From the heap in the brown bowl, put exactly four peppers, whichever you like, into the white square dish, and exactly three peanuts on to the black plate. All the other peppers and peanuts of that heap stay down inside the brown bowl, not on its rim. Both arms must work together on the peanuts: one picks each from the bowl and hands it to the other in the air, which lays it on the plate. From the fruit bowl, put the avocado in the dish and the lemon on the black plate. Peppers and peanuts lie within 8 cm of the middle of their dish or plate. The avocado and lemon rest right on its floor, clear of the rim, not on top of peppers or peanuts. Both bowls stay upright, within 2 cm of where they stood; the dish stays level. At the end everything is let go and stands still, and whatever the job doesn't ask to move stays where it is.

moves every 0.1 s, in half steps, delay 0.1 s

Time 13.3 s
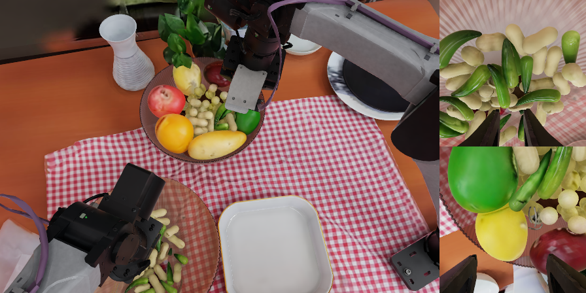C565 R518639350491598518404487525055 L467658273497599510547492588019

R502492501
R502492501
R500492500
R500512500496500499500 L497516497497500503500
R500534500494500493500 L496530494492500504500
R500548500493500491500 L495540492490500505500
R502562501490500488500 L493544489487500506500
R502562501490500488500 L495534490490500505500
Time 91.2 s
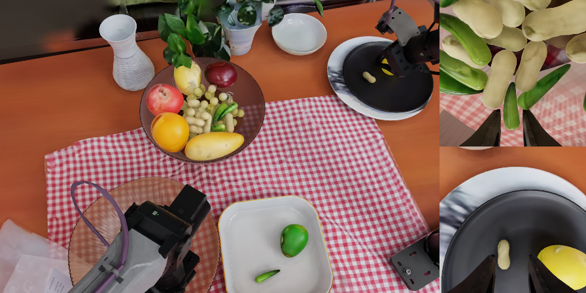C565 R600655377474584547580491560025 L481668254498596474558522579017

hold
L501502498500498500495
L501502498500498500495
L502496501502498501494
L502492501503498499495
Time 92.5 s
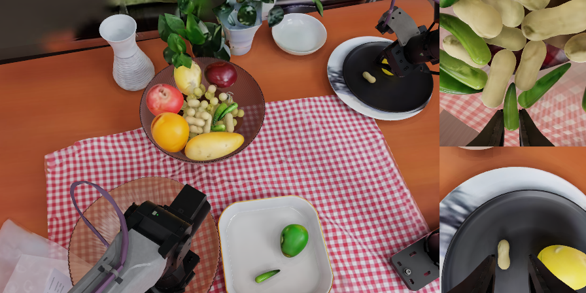C565 R600655377474584547580491560025 L481667255499597475558521579011

L514352520543498475500
L510348514544498474500
L506400507528498483500
L502452501514498492500
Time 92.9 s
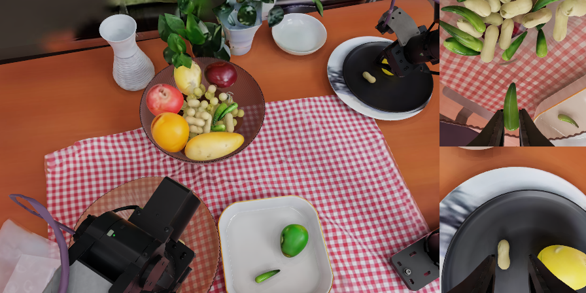C565 R600655377474584547580491560025 L483649258510599493559500581011

L501498498500498500500
L501508498
L501506498
hold
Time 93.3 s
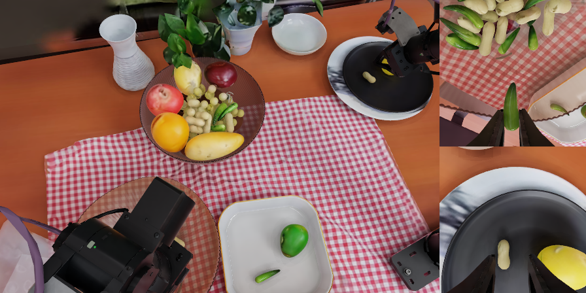C565 R600655377474584547580491560025 L483643258513599498559494581011

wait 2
L506498500503504499500
L508498501504510500500
L518496504507524498500
L523492506509536499500
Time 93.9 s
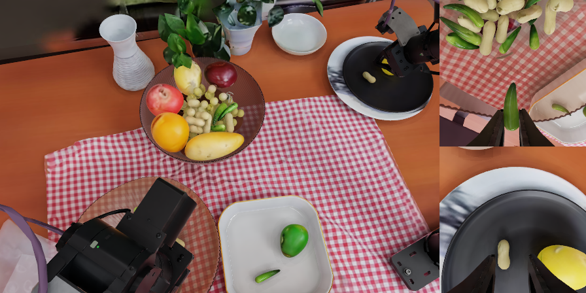C565 R600655377474584547580491560025 L484643258513599498560494580011

L530490511513548500500
L530488511513554500500
L528490510513556500500
L526490510513558500500
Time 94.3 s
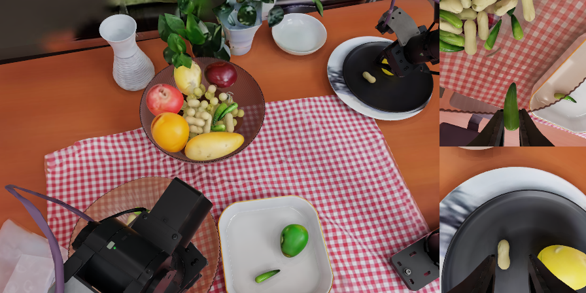C565 R600655377474584547580491560025 L488642259513599500575490565011

L528490510513558500500
L528490510513560500500
L531492509515560501500
L529492509515560501500
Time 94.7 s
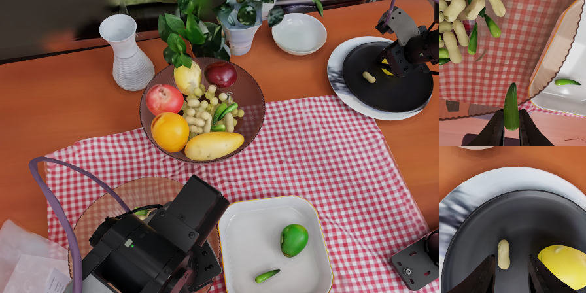C565 R600656377474584547580491560025 L492641260513599501588488545011

L530494511515558501500
L529494513515558501500
L531496514515558501500
L529498513515560501500
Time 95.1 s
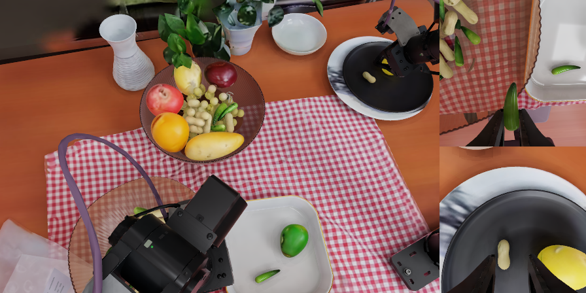C565 R600656377474584547580491560025 L497640261513599503597486519011

L532500512515560501500
L532502512515560501500
L533504514515560501500
L535504515515560501500
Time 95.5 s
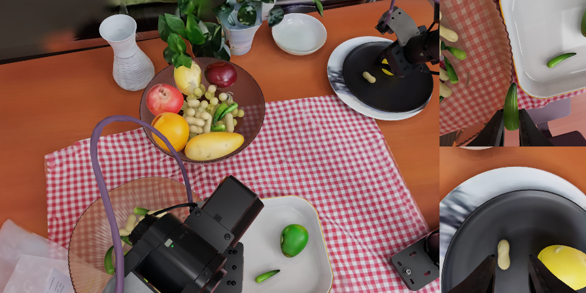C565 R600656377474584547580491560025 L502641261513599504598487488011

L535506515515560499500
L535508515517560500500
L535510515517560500500
L538510518518560498500
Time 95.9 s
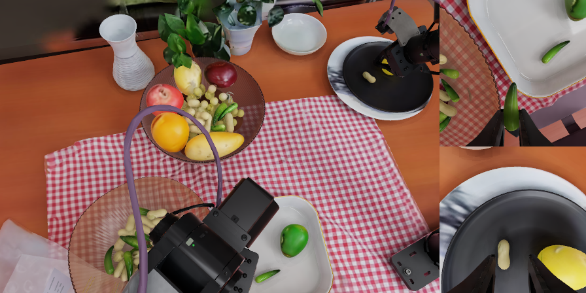C565 R600656377474584547580491560025 L506643261513599504591490461011

L541512522518560498500
L543514522518560496500
L545514523520560497500
L545516523520560497500
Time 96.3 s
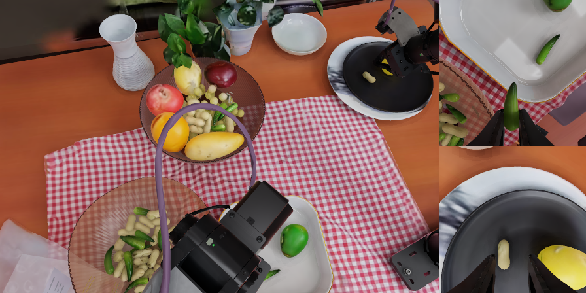C565 R600656377474584547580491560025 L510646262513599505577493437011

L545514523520560497500
L547514524518560496500
L547518524518560496500
L547522524518560496500
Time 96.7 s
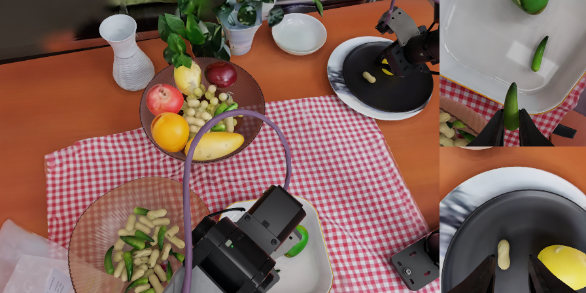C565 R600656377474584547580491560025 L514649263513599506557498418011

L544536519515562499500
L542548518513562500500
L533566514506548502500
L522578510498532506500
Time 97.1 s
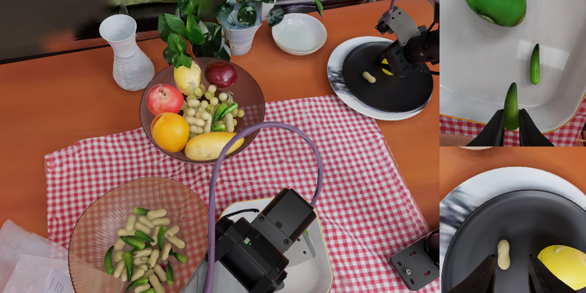C565 R600656377474584547580491560025 L518656264512599506532501405011

L516570508496520505500
L514552507497512501500
L512532507500508500500
L514514507503506497500
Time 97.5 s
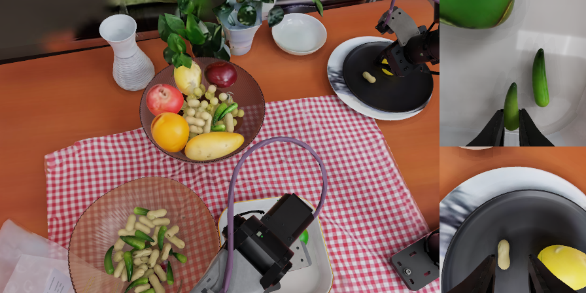C565 R600656377474584547580491560025 L518668264506600501524499403011

L514510507504504495500
L514508507502504494515
L513508505502504494515
L513508505501504496510
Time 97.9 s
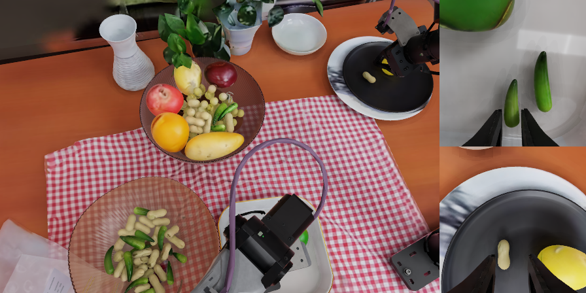C565 R600656377474584547580491560025 L518669264506600501523500403020

L513506505501504496500
L516482508505504491509
L519454511511504487509
L523410517518504479505
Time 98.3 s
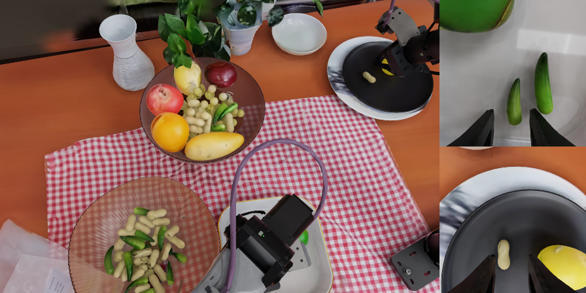C565 R600656377474584547580491560025 L518670264506600501523499403031

L528366521526504471500
L527372519523504472500
L522402515519502477500
L518448509512502485500
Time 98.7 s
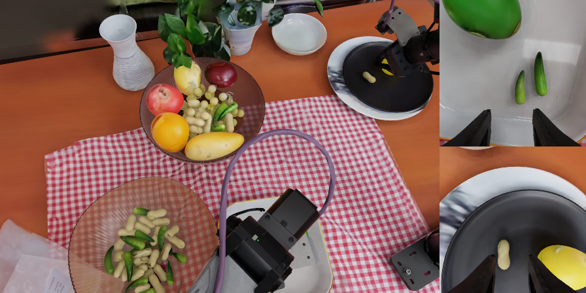C565 R600656377474584547580491560025 L520657266513599508522505403033

L513476505505502491500
L511480504505502491500
L511480504505502491500
L511480504505502491500
L511480504505502493500
L511480504505502491500
L511482504505502493500
L511482504505502493500
L511482504505502493500
L511480504505502493500
L511480504505502493500
L507480505503496492495
L504476508503490491495
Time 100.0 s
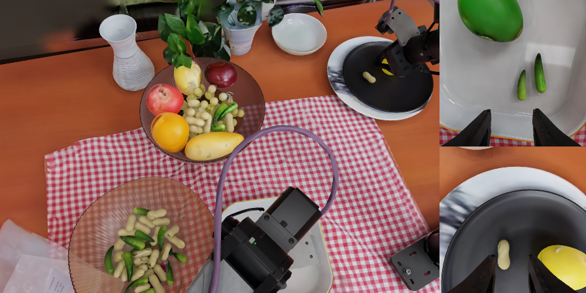C565 R600656377474584547580491560025 L521655266514599509522506403033

L494470511502476490492
L484464513500462489492
L476458513498450489493
L468458516496442488500
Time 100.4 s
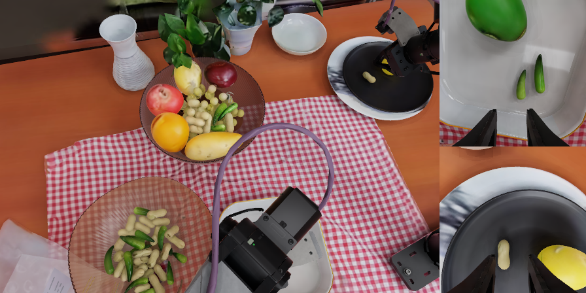C565 R600656377474584547580491560025 L520654266515598510531505405022

L461460518493438489500
L460464517493438489500
L461466513493438491500
L462466511493438491500
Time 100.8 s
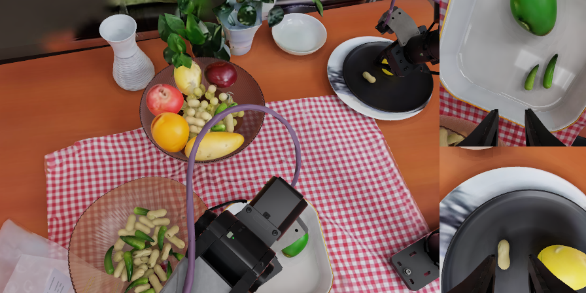C565 R600656377474584547580491560025 L516650269516598512553502415021

L462466511493438491500
L462468511493438491500
L460472511493436491500
L460474511493436491500
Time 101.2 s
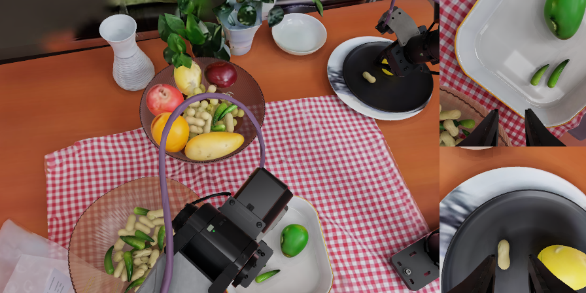C565 R600656377474584547580491560025 L511646271516598513577496436021

L458478510493436491500
L459480513493438491500
L457484512495438492500
L459486513495438490500
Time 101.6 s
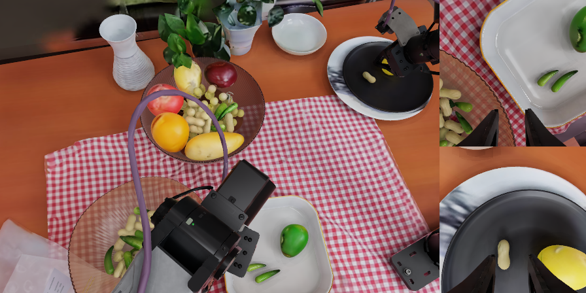C565 R600656377474584547580491560025 L506645272515598513592492461021

L459490513495436490500
L463490518497436490500
L465492521498436489500
L465494521500436489500
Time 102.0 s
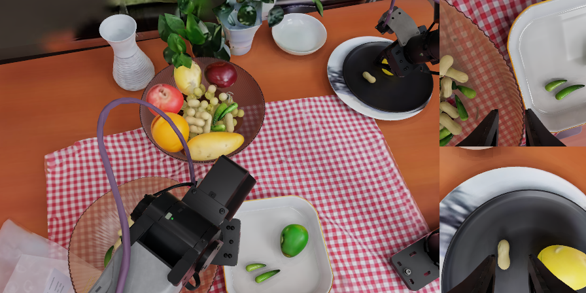C565 R600656377474584547580491560025 L501645273513598513598489486021

L463498518500436489500
L463498520500438489500
L464500523502438490500
L464500523502436490500
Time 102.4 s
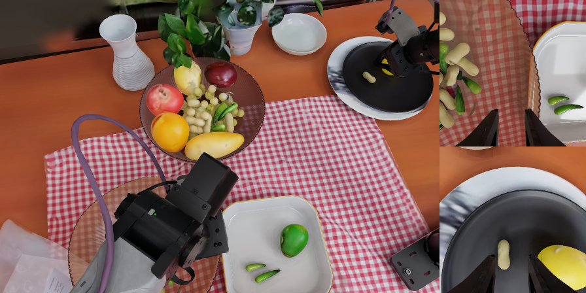C565 R600656377474584547580491560025 L495647275512598513597486518021

L462502522502436490500
L462502522502436490500
L462510522499438491500
L463516520498438493500
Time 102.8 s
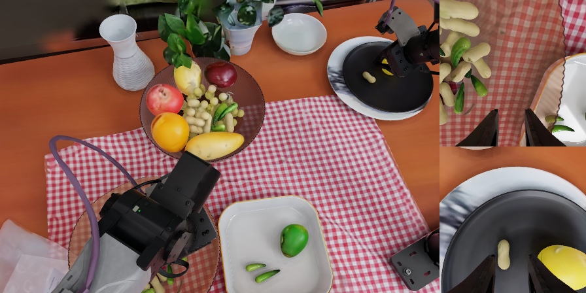C565 R600656377474584547580491560025 L490650277511598514587484546021

L469526514495450496500
L476534508494464500500
L483536506495476502500
L484542503493482506500
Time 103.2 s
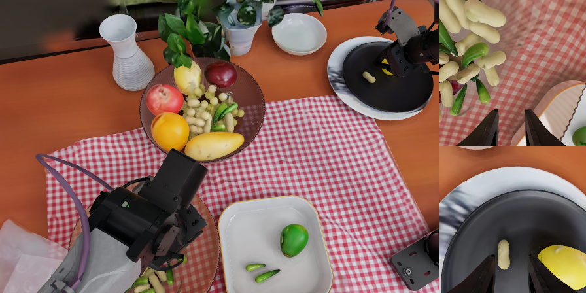C565 R600656377474584547580491560025 L486652278510598514575483564021

L484546503491486507500
L483548500491488507500
L483544500491490507500
L482538502493490506500
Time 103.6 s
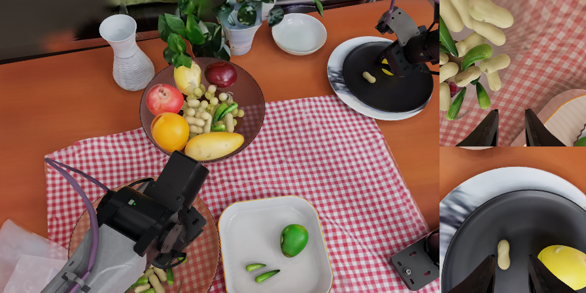C565 R600656377474584547580491560025 L486656278509599512572486568021

L482538502493492506500
L482536502493492506500
L483532500493492506500
L484528498494494504500
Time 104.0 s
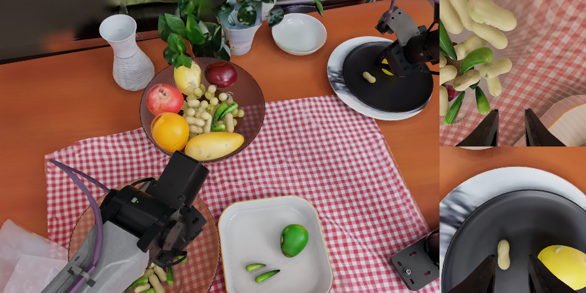C565 R600656377474584547580491560025 L486658278508599511571487569021

L485524499496494505500
L485522499496496505500
L485522499496496505500
L485522499496496505500
L485522499496496505500
L485522499496496505500
L487520500496496505500
L489514500
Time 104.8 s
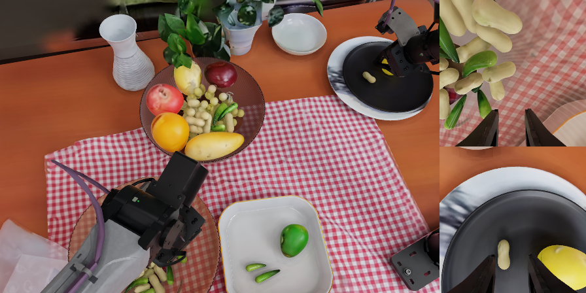C565 R600656377474584547580491560025 L485660278507599510570488570021

L496506500
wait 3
L497518497495498502500
L493534495492500505500
L492546493489500507500
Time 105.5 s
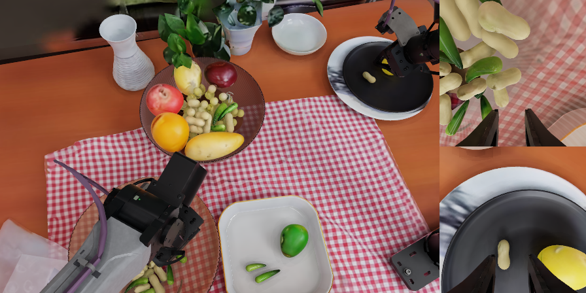C565 R600656377474584547580491560025 L484662278505600508570491571021

L493546491489500507500
L494534493492500504500
L496524494495500502500
L497516497
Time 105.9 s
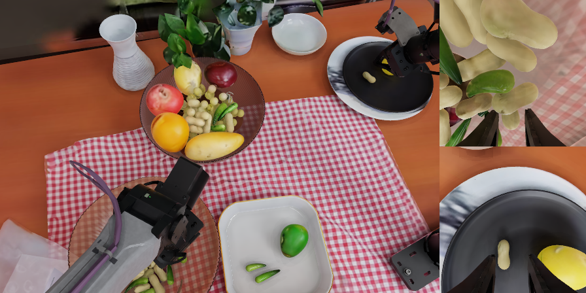C565 R600656377474584547580491560025 L483670277502600502570497571021

L497512497496500500500
R498484499500500500536 L499508497
R497468497500500500536 L499506497
R479456477502494505519 L499504497
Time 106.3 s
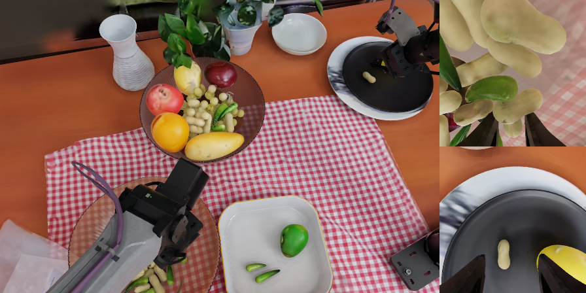C565 R600655377474585547580492560051 L482671277501600502570498572021

R460446458505490510500 L501504498
R446444444506486513500 L501504498
R432452430505484517500 L501504498497500501495
R430466423504482518500 L501504498497500501495
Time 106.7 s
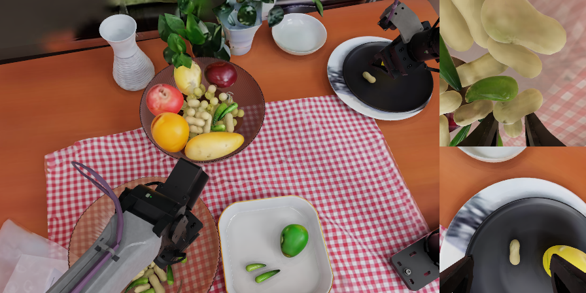C565 R595648373470582548577492563061 L482671277501600501570498572020

R430478419501484520500 L501504498497500501492
R446482438501488515500 L501502498497500501493
R446476444505488517500 L503498499500500500494
R442474442506488519500 L502494501500500500495
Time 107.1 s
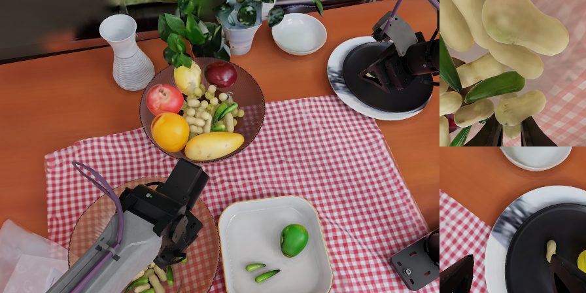C565 R587645363460579546572496569061 L482671277501600501570498572014

R434474431505484521500 L502492501501500498495
R447474448506488517500 L502490501501500498506
R446472450508488518500 L502490501
R444474445508488518500 L502490501
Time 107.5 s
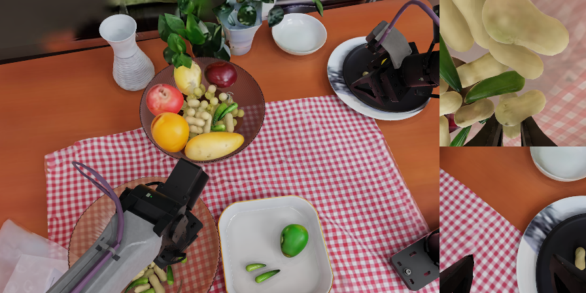C565 R579642354452575545568500574061 L482671277501600501570498572014

R434474431508484520500 L502490501
R449474449506488517500 L502490501
R450472452506490519500 L502490501
R447474448506490519500 L502490501
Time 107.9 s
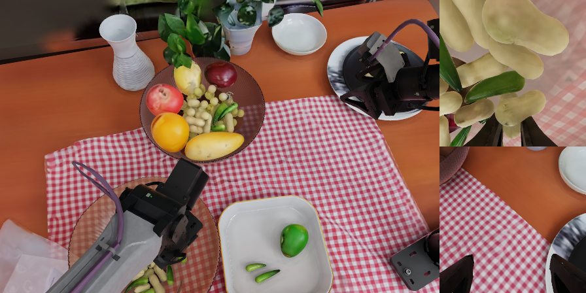C565 R571639346444571543562501578061 L482671277501600501570498572014

R437474434505486521500 L502490501
R451476448506488517500 L502490501
R452474452506490517500 L505472504506502496500
R449476449506490519500 L507454509511502493500
